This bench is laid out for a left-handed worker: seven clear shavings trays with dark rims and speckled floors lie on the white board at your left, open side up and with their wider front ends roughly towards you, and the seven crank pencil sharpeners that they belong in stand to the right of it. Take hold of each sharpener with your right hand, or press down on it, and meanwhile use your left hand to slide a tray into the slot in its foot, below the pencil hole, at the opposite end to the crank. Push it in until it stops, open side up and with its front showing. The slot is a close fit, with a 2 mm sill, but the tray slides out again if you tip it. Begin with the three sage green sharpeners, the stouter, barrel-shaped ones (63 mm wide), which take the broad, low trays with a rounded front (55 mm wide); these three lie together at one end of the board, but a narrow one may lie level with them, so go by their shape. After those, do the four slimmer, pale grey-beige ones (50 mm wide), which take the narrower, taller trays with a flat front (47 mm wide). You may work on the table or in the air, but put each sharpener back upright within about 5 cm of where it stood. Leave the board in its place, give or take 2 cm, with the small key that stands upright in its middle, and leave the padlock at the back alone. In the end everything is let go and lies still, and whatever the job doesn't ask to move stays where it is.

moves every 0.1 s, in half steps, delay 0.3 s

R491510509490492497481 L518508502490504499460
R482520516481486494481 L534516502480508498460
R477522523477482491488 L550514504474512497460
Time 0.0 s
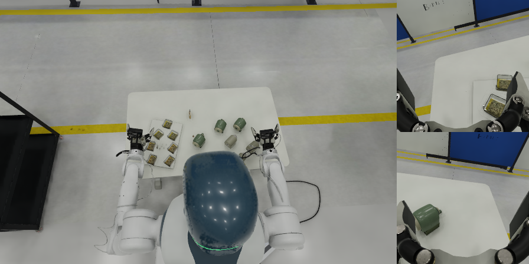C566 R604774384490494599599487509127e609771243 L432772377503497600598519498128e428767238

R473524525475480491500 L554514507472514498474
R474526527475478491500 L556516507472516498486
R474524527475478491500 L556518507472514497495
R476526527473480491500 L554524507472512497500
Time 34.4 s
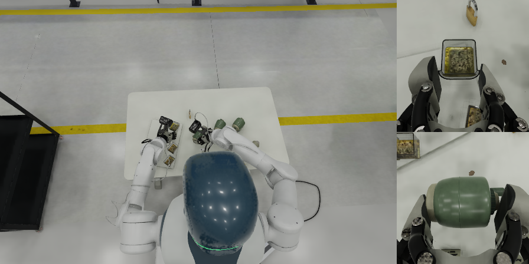C566 R513800379444575535557504582088e603749304 L472800383533550580593499463053e434769260

R503472527 L547488445498508502490
R504480533498498502490 L547486447498506502490
R500484530496496503490 L547488447498506500490
R503490523 L530492468
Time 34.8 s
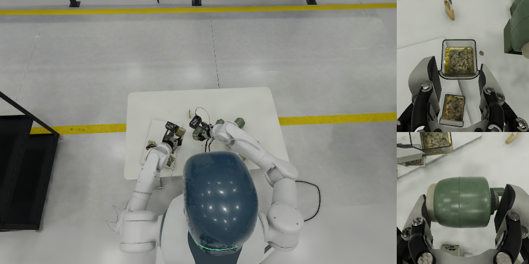C566 R513793382442575532555507583088e603747306 L481797373537551578591498458053e434770254

R503492521498500502490 L528494473500506500490
R499494520498498504490 L530492473
R501492522 L534490472498504502490
R502494516 L522494483
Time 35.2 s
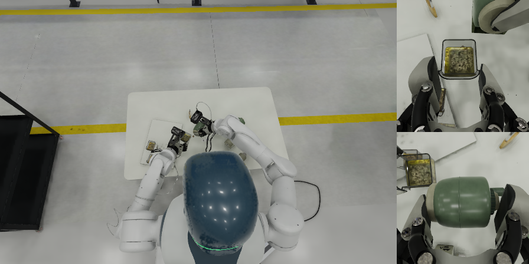C566 R513792386440575529554510584088e600745308 L489795365539552576589498455053e435770249

R499494512498500502490 L518496500
R499494512 L517498508500502500490
R500494512 L519498510
R501496510500498502490 L515500510
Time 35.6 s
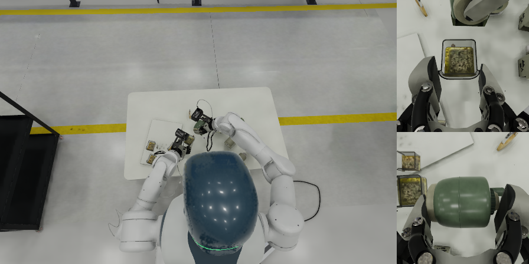C566 R514792389439575528553512584088e599744310 L494794361540553575588499453053e436771248

R499496510 L513500510
R500494512 L511500509
R499492510500500502490 L513500510
R499494508 L509500507
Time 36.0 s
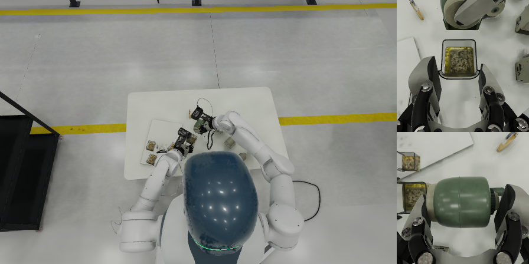C566 R514792391439575526552513585088e598743311 L497794362541553574588498452053e438771250

R499494506 L503500504
R498494504
R498494502
R498494502
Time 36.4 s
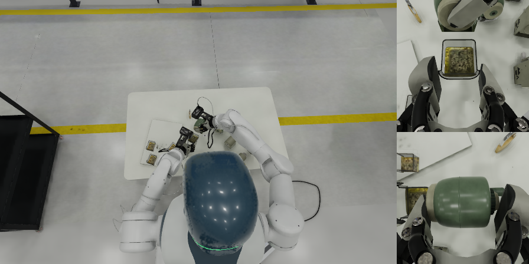C566 R514792392438574526552514585088e597743311 L499794363541553574588498452053e439772252

R500496502
hold
hold
hold
hold
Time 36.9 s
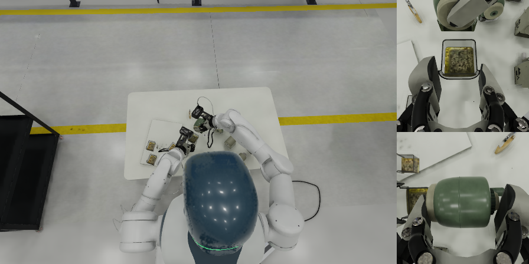C566 R514791392438574526552514585088e597742311 L499794364541553574588499452053e439772252

L505498509502502500490
L508498517504500500490
L511498524
L515498522
L510496515
L509496511
